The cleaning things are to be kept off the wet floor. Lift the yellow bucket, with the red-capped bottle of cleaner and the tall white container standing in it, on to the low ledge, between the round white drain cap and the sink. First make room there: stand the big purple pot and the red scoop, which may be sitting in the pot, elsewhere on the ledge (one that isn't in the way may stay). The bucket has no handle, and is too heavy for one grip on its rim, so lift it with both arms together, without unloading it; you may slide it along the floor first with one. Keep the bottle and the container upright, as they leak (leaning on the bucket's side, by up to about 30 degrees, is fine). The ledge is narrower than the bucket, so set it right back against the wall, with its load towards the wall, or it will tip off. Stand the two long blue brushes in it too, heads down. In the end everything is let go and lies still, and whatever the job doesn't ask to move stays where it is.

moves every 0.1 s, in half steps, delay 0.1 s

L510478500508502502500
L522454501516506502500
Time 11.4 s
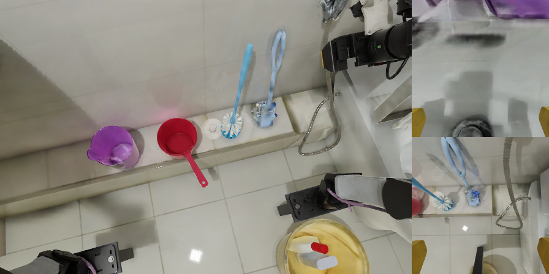C572 R578633340487589544597502525094 L359602280477555581596501526094

L551418503530512505500
L579386506542520505500
L600398511538526505500
L612414513532528505500
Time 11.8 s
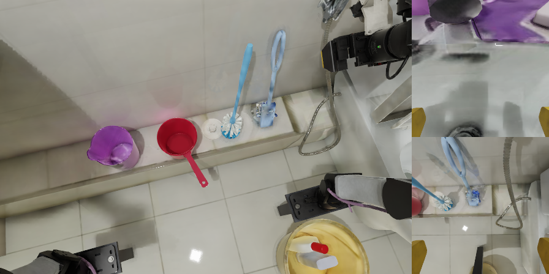C572 R578633340487589544597502525094 L365592280481544588598499522094

L614436514524530503500
L587454514518524502500
L581470512512524501500
L585480515508524500500
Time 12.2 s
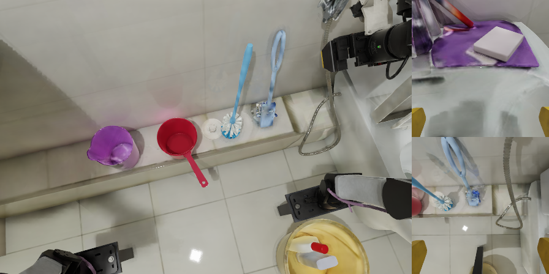C572 R578633340487589544597502525094 L378586282489537592599500512094

L596486518506528499500
L577488511504522499500
L574488509504518501500
L573492511502516500500
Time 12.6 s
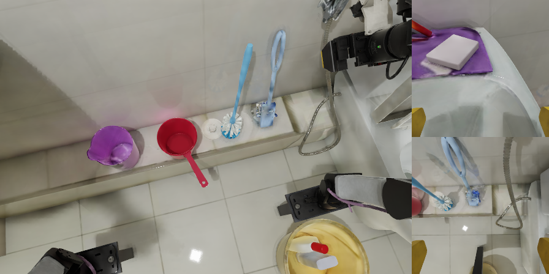C572 R578633340487589544597502525094 L392585285503535593600498497094

L585494513502520502500
L562488508503512503500
L557486509505510503500
L560488514505512503500
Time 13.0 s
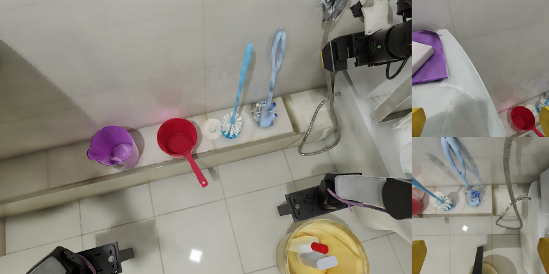C572 R578633340487589544597502525094 L406585286516537592599498484094

L576490517503518503500
L555486512505510503500
L551490512505506503500
L555498512505506503500
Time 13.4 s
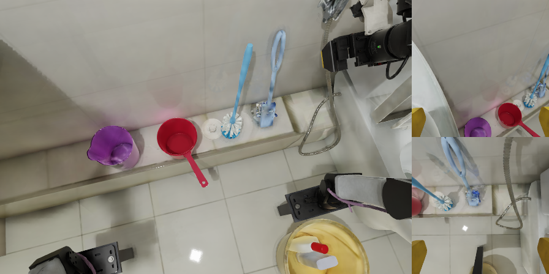C572 R578633340487589544597502525094 L418586288527538588596498472094

L573504514505510503500
L548496513508504502500
L538504513505498503500
L536516512503496503500
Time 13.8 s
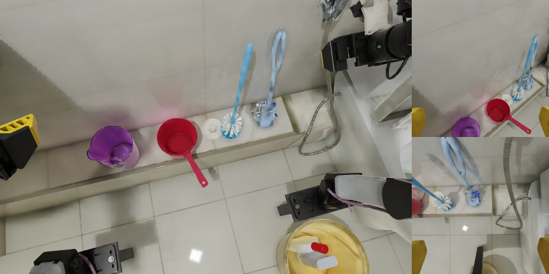C572 R578633340487589544597502525094 L431590290535542584593498463094

L553530510502500502500
L535518508
L521522507506490501500
L517530506505488503500
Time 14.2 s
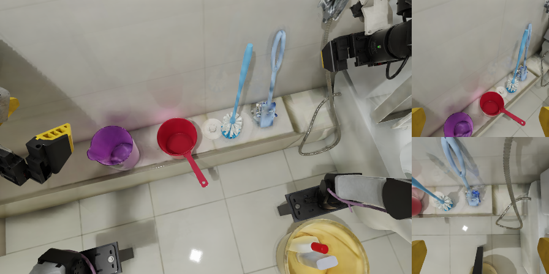C572 R578633340487589544597502525094 L440599290538548580591498458094

L526546502502490502500
L517528506502490500500
L510530509502486500500
L509536506504484501500
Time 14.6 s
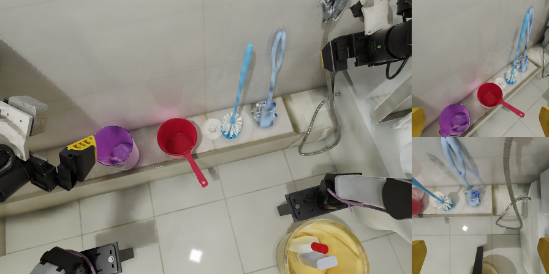C572 R578633340487589544597502525094 L444609289535554577591499459094

L516556502500486500500
L510538502502486498500
L508532508505484497500
L514536509505482497500
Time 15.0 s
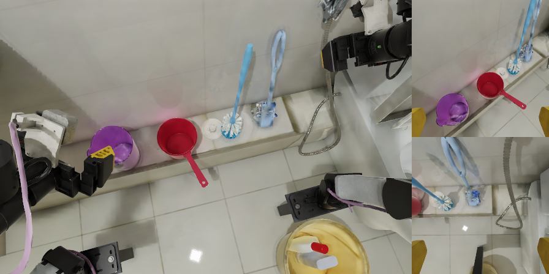C572 R578633340487589544597502525094 L447621287531559574592500461094

L521552507503482497500
L514536509505484497500
L513534513505480495466
L517534516508478494466
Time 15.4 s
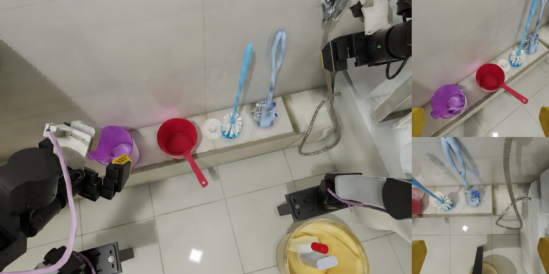C572 R578633340487589544597502525094 L451632286526564572593502464086

L527552514506476493482
L519538515506478493500
L520538519508476494500
L524540522508474494500
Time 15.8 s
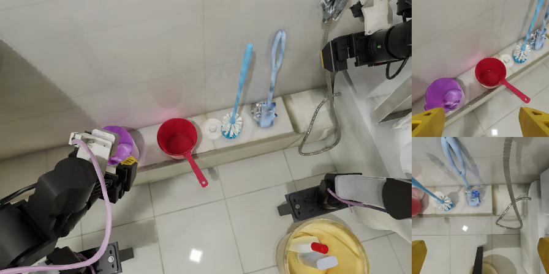C572 R578633340487589544597502525094 L455643286520566573596502472061

L532556520506474493500
L524542520506476493500
L524540522508474492500
L528540523510470490500
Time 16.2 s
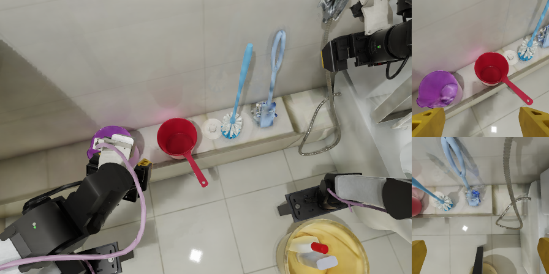C572 R578633340487589544597502525094 L459654287513568572598503479061

L534556522510470492500
L527544518510474494500
L524542520510472492500
L528540523512470491500
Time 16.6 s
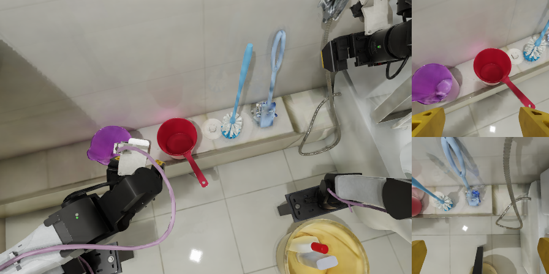C572 R578633340487589544597502525094 L464665288505568573599504489061

L536556523510468492500
L525548518510474494500
L525546518510472494500
L527546518512470492500
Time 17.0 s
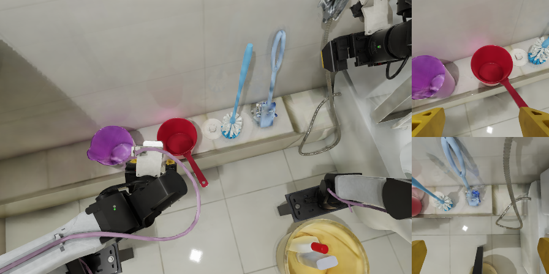C572 R578633340487589544597502525094 L469674290498569573600504499061

L535560518510470494500
L531540517510474494500
L536530523512474491500
L541530526515472489500
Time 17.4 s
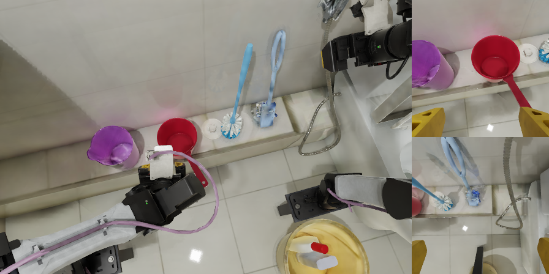C572 R578633340487589544597502525094 L472687290489570571599506510061

L546548525514472491500
L533540516512476494500
L529540515511476496500
L535540518512474494500
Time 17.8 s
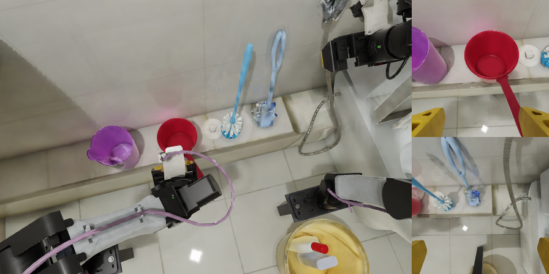C572 R578633340487589544597502525094 L478696292482569570598504520061

L539554519511472498500
L524548512508476502500
L519548508507476504500
L519546508507476504500
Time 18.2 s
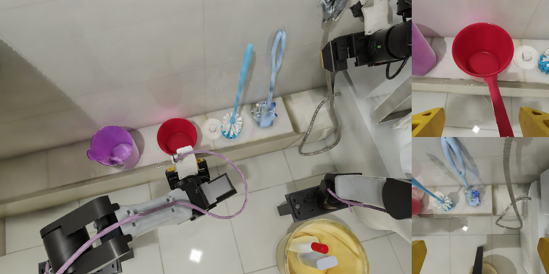C572 R578633340487589544597502525094 L485707295476569568595501533061

L522550511507476504500
L515550506505480507500
L502530500505486507500
L500520500506488508500
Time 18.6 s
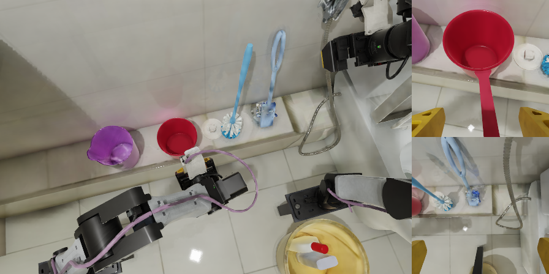C572 R578633340487589544597502525094 L490716296471570565591499542061

L500516500504490509500
L503520503504490509500
L500520500504492511500
L494518499504492511500
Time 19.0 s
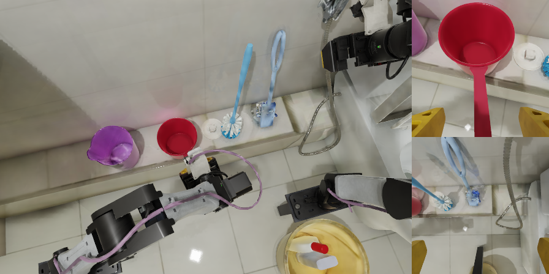C572 R578633340487589544597502525094 L493719297468570564589498546061

L495514497504494511500
L494514499504494511500
L496514499504496511500
L494512499504496511500
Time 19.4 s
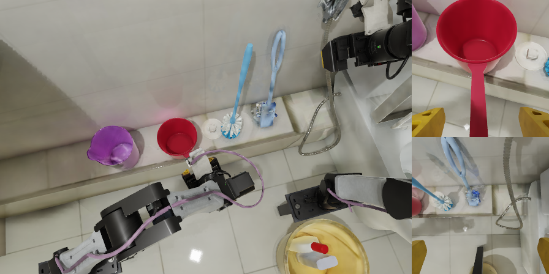C572 R578633340487589544597502525094 L494722297466570563587497549061

L493506496501498513500
L491502496501498513500
L489498495501500513500
L489500495504500511500
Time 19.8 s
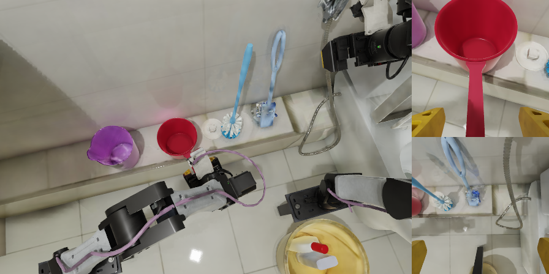C572 R578633340487589544597502525094 L494723298465570563586497550061

L487502495501500513500
L487502495501500513500
L487502495501502513500
L489502495502502511500
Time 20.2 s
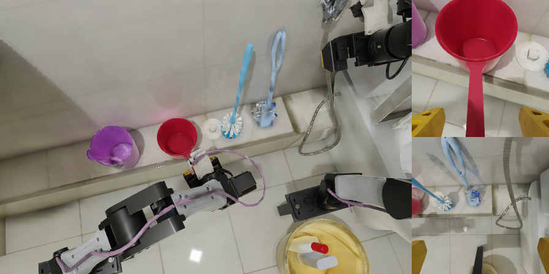C572 R578633340487589544597502525094 L494723297465570563586498551061

L489502495502502511500
L489502495502502511500
L489502495502502511500
L489502495502502511500
L489502495502500511500
L488502497502500511500
L490500498502500509500
L496496501
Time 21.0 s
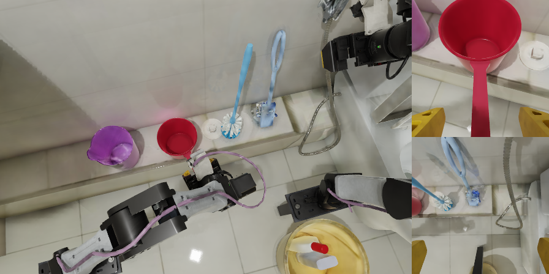C572 R578633340487589544597502525094 L493724297463568563587501550061

L500494502
L500494502
L500496502
L497512503
L497528505
L497548505
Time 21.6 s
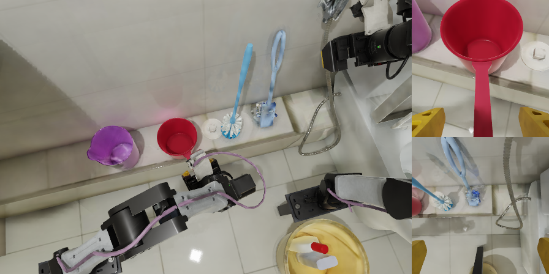C572 R578633340487589544597502525094 L492725296462568563587502550061

L498560508
L500562510
L501562513
L505554515505500495500
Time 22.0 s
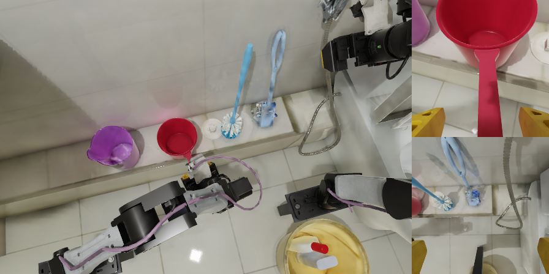C572 R578633340487589544597502525094 L491736296461568562587504550061

L507546516505502495500
L509526516505502495460
L511508517505500495460
L509498514505500497460
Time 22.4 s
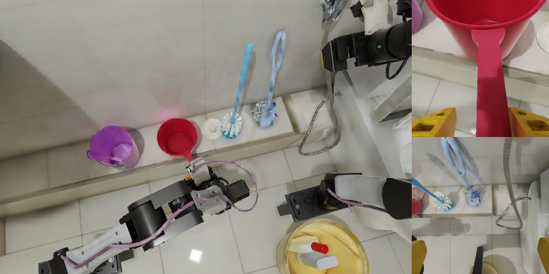C572 R578633340487589544597502525094 L491742296462568563587503549023

L505496513505500497477
L504496511502500498478
L504496511502500498478
L504498511
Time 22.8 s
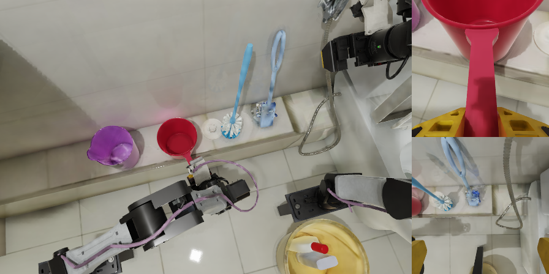C572 R578633340487589544597502525094 L491742296463568563587502549022

L502472511
L500446510
L498408510
L495370511
L496336516505498497490
L492322519505496497490
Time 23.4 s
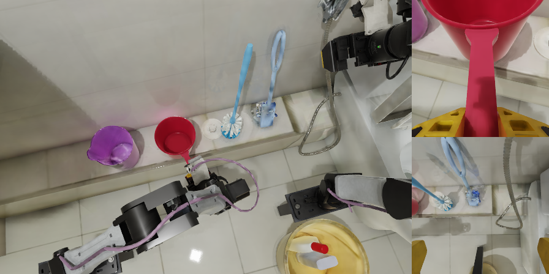C572 R578633340487589544597502525094 L491730296463568563587502549022

L476324517504494501490
L460330513501492504490
L435340508501490506490
L417344506501488504490
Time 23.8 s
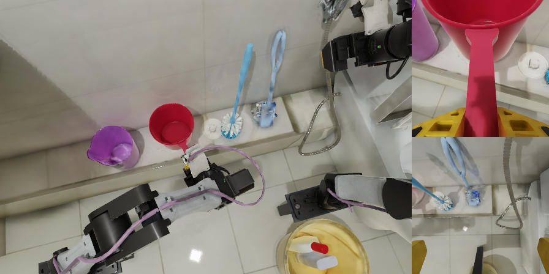C572 R578633340487589544597502525094 L489710297463568563586501551022

L403378501502488502490
L393416494501488504490
L394448490501490504490
L421466494501492504490
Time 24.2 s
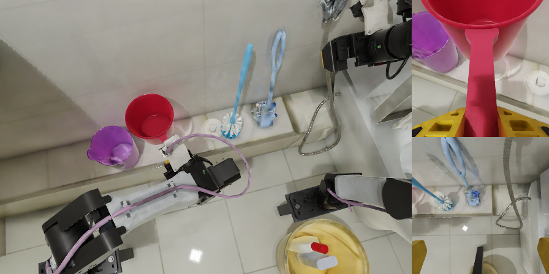C572 R578633340487589544597502525094 L474694296457568560582502557022

L429470498504494501490
L430470500505494497490
L415472497507492497490
L434472503508494494490
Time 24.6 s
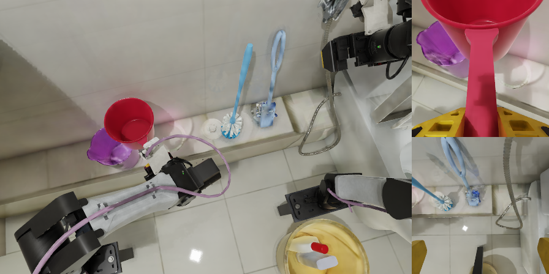C572 R578633340487589544597502525094 L461694294453568556580506560022

L438474504510494494490
L434476503510494494490
L420478500508492494490
L436478504510494494490
